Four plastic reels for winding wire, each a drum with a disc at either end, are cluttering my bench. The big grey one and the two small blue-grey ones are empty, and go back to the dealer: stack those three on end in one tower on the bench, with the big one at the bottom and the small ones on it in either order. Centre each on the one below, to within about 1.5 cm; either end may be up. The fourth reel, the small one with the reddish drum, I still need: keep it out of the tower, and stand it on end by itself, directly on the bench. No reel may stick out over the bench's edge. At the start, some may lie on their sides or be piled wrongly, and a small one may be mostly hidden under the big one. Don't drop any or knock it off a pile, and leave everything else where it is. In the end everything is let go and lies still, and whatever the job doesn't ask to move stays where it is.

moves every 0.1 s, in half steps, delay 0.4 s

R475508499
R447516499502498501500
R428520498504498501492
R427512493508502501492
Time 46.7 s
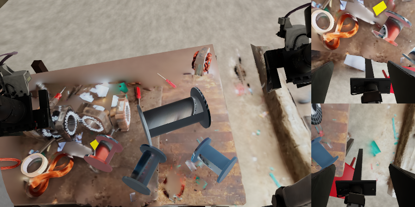C551 R578627364491586550599502514087 L402627339491586550599501515087

R431508490510506502492
R433508491510508502500
R434510494508510501494
R433512496508510501500
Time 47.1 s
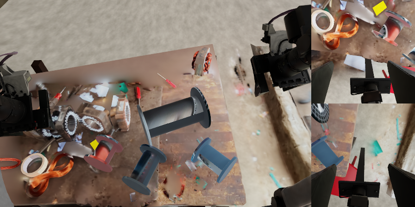C551 R568632364488587548598503520082 L402627339491586550599501515087

R435512496508510501500
R435512496510510502500
R434512498510510502500
R434512498508510501500
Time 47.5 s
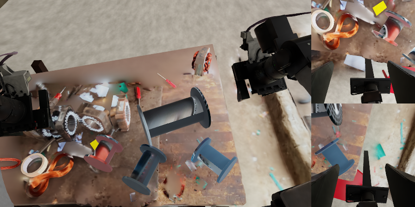C551 R555635363486585550597502523074 L402627339491586550599501515087

R434514500506510502500
R430520503506510502500
R430522503506508500500
R431522501506508500500
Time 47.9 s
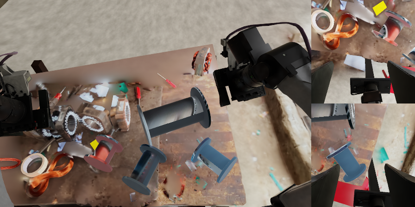C551 R542638362485584552597502525073 L402627339491586550599501515087

R430520503506508500500
R428520502506508500500
R426516502506508500500
R426510503507508503500
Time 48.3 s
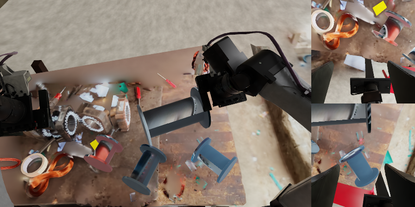C551 R529641361483583554596503526073 L402627339491586550599501515087

R422500508510508506500
R419494509512508507500
R417494509512506507500
R417496509512506507500
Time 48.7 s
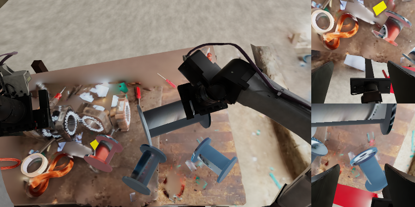C551 R516648359485584552596500528073 L402627339491586550599501515087

R418496507512506507500
R418496507512506507500
R415496508512506507500
R417498509512506507500
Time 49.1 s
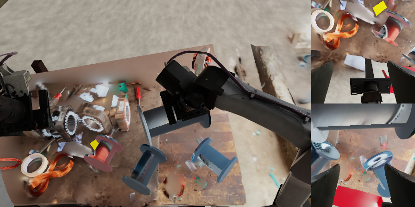C551 R503651358484583554596500529073 L402627339491586550599501515087

R443494510512506507500
R449494510510504506500
R450492513512504509500
R446494513512504509500
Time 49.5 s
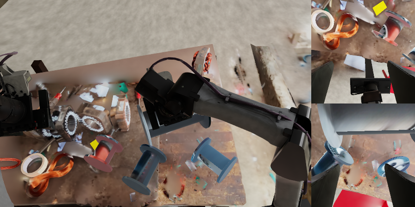C551 R490653357483582555595500530073 L402627339491586550599501515087

R460494508509504505500
R467494513509504505500
R470492516510504506500
R472494517510502506500
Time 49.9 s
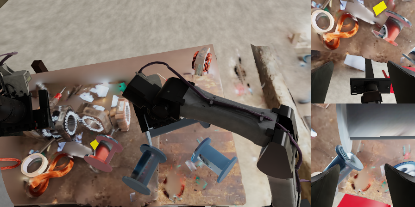C551 R483655357481580556595500531073 L402627339491586550599501515087

R473496515510502506500
R475496514509502504500
R478498513507502503500
R475500514507500503500
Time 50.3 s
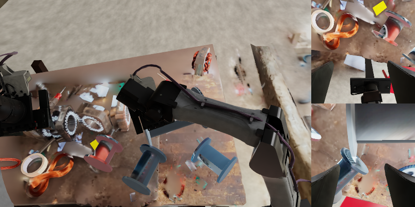C551 R479657358481580557595500532073 L402627339491586550599501515087

R478494513509500504500
R480488512509500504500
R486486509509500504500
R488486508507500503500
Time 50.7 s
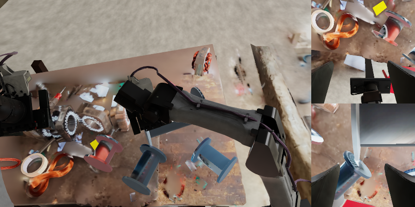C551 R477660359480579558595501532073 L402627339491586550599501515087

R488486508507502503500
R491486507508502501500
R491488507506500500500
R496492505
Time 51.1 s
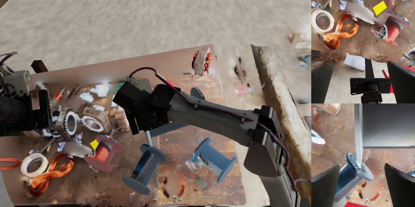C551 R475660359479578558595501532073 L402627339491586550599501515087

R499496504
hold
hold
hold
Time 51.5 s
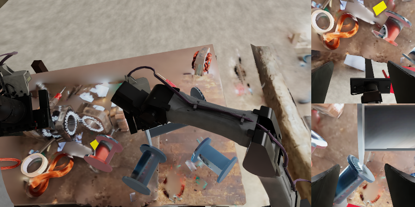C551 R474658360479577561595501532073 L402627339491586550599501515087

hold
hold
R495518513
R490532526
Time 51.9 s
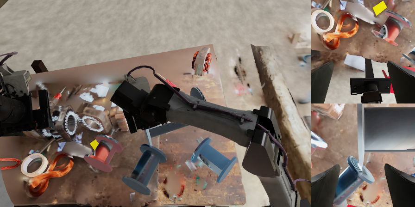C551 R474658360479576561595501532073 L402627339491586550599501515087

R490544531
R497550531
R502548529
R505548526495502496500
R505548519495500496500
R506546517493500495500
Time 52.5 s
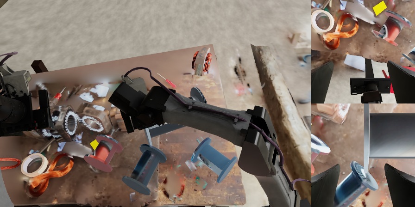C551 R470661364477575563595502532073 L402627339491586550599501515087

R510540508493500495500
R509532504493500497500
R511524500493500497500
R511522498493500497500
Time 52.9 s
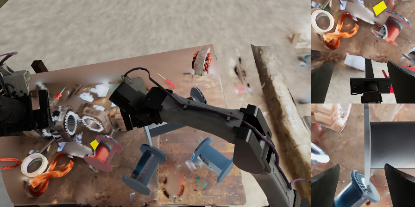C551 R469665368477574564595502532073 L402627339491586550599501515087

R511522498493500497500
R511522498493500497500
R509520499494500498460
R505512498496500499460
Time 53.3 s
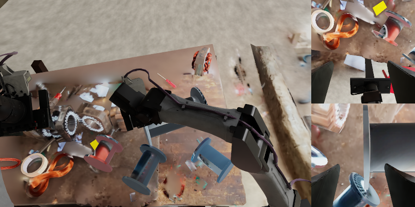C551 R469666369478574564595501532073 L402627339491586550599501515087

R501506498498500499460
R500502500500500500467
R500500500500500500475
R499500497499500502490
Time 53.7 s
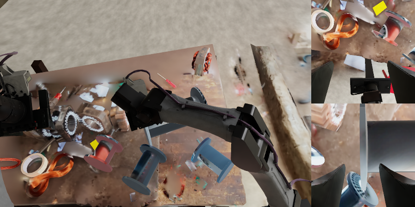C551 R470669369479576562595501531033 L402627339491586550599501515087

R499502497499500502490
R499502497499500502490
hold
hold
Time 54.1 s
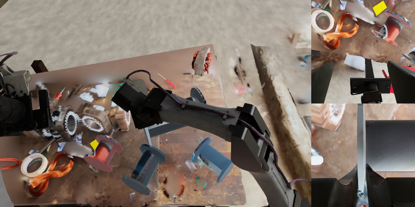C551 R471669369479576562595500532011 L402627339491586550599501515087

R508484501497500507490
R516468504494500515490
R528446511491500524490
R540422518490502532490
R549402528488506542490
R550394530486508546490
R549394530488510549490
R547396529488510549490
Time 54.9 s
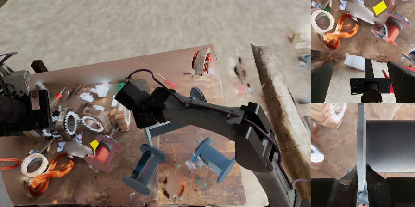C551 R472668369475577559594505534011 L402627339491586550599501515087

R544400525489508550490
R542402525489508551490
R541406522491508552490
R538410519491506552490
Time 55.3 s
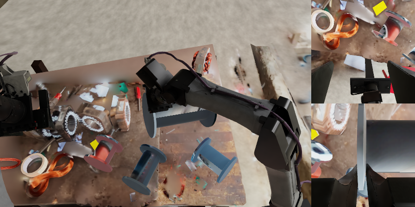C551 R481656375463575555592525529011 L402627339491586550599501515087

R535416514492504553490
R533418509492504555490
R533424504492502555490
R532430501492500555490
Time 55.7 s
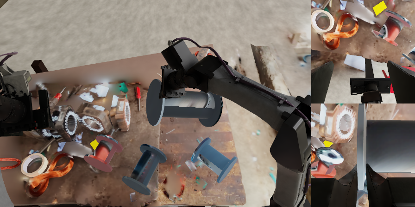C551 R491646383451568555586547518012 L402627339491586550599501515087

R531438497492498555490
R531442491492496555490
R533452487492496555490
R532460483492494555490
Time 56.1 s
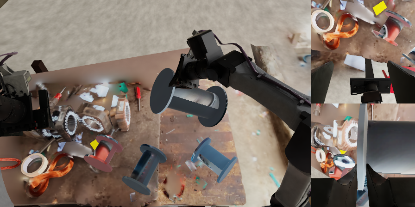C551 R499641388443559557577563511013 L402627339491586550599501515087

R536472480490494554490
R537482476488492553490
R542494474486492553490
R545506472485492550490
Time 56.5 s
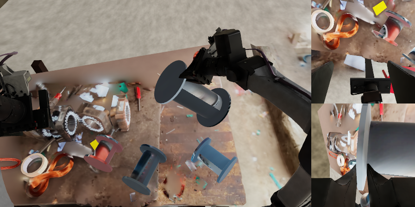C551 R510636393434542562558581507015 L402627339491586550599501515087

R548520471483490549490
R543530472481490544490
R524530471479488533490
R517534472477488527490
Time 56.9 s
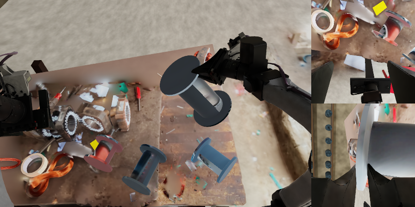C551 R520635395428525565538592508016 L402627339491586550599501515087

R510538474480486524490
R509538478478486524490
R503534480479486520490
R501524481483486517488
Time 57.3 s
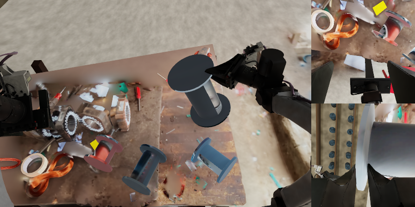C551 R531637394426507567518598510016 L402627339491586550599501515087

R500502483492488514490
R502498484495490513490
R502498484495488513490
R502498484496488511490
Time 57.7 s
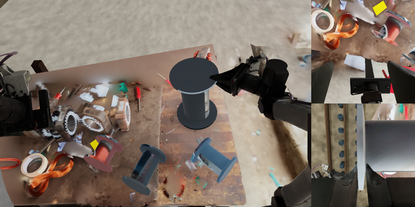C551 R534643394424505565509600503011 L402627339491586550599501515087

R501498485496488511490
R496494483497488507490
R489492483498488506490
R488488482499488504490
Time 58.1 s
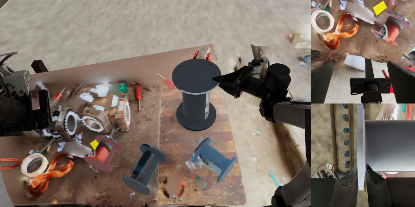C551 R537645394424502565503600502011 L402627339491586550599501515087

R488488482499490504490
R487488484499490504490
R487488484499490504490
R487488484501490503490
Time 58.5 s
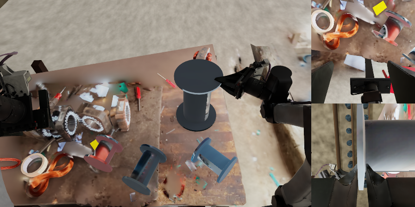C551 R538646394424501565501600501011 L402627339491586550599501515087

R489486489501492503490
R491486495
R496488500
R500488504
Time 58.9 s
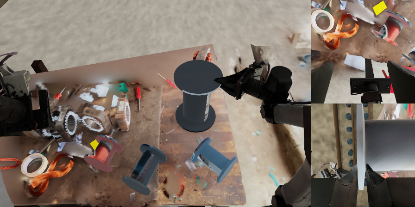C551 R538646393422501563501600500011 L402627339491586550599501515087

R502488505
R504488506
R504488506
R504488506
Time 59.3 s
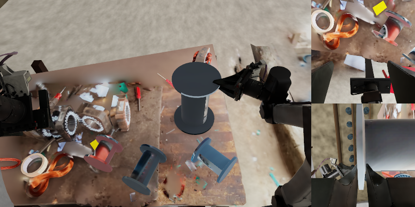C551 R536646391420500560500600499011 L402627339491586550599501515087

R504490506
R504490506
R502490505
R502490505
R502492505
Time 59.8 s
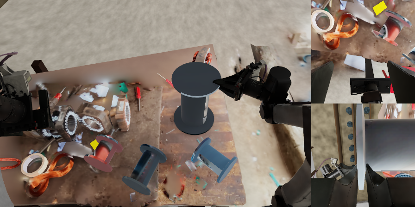C551 R536646391420500560499600499011 L402627339491586550599501515087

R503492503
R503492503
R503492503
R503492503
R501492503
R501492503
R501492503
R501494503
R500494500
R500496500
hold
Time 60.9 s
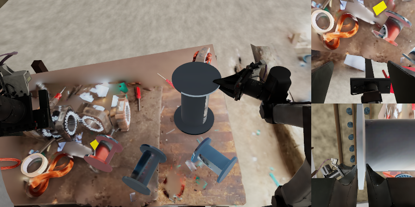C551 R536646391420500560499600499011 L402627339491586550599501515087

hold
R498504499 L525516503495492496500
R496510499 L548532508492482493500
R496516499503500497490 L567544511489474489492
R494522498 L567542509492466488492
R494524498 L565538508492462488492
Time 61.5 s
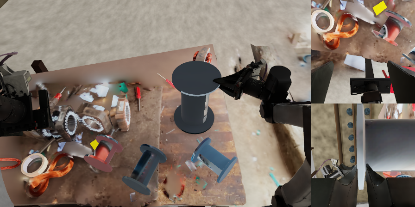C551 R536645392420500561499600499011 L402628339491586550599502515087

R495524496 L565538510494460489500
R495526496 L566538513494460489494
R495526496 L567542515491460490500
R495526496496500499540 L567546515489460489500
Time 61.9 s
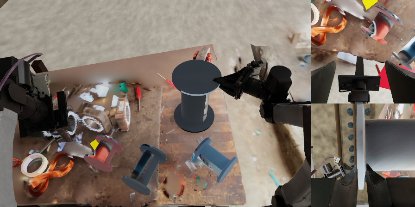C551 R536644392421498561500600502011 L415636341493591542597498522078

R495526496496500499540 L568548518489460489500
R497530497493500497540 L570546519489460489500
R496540499488500498523 L572544519491462490500
R498538499490500498517 L573544517491462490500
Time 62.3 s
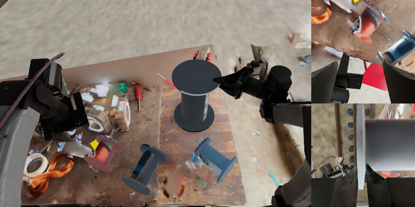C551 R536644392421498561500600503016 L425640342491593537594495534073

R499534497493500497506 L573542515491462490500
R517532483493500497500 L575542516489462489500
R539526472494500498500 L577542517489462489500
R555516457 L576538519489462489500
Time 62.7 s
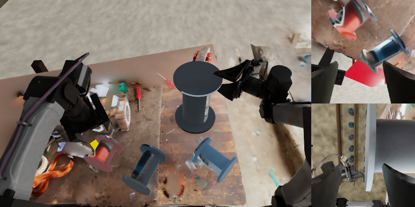C551 R536643392421497561500600505068 L438647344491595529588494548073

R570498446 L580532520491462490500
R569486437504500500500 L583528519490462487500
R568484436504504500500 L584528515489460485500
R542486452 L558518512494470489500
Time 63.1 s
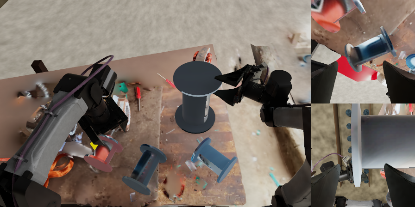C551 R540649389422501563500600499071 L451656345491598519578495562073

R520490471 L552518509494470489500
R505496482 L550516511494470489500
R503498486 L552520509492472488500
R505496487 L542516508493478491500
